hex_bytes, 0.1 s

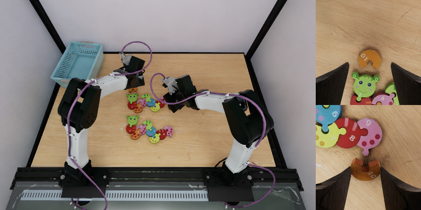R 80 816 479, -44 77 47, 72 0 69, 49. L -139 784 591, -18 71 68, 97 0 25, 73. Camera 849, 0 86 50, 100 0 0

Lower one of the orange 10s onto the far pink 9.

7FA8038038008008009678008008008008008002EF
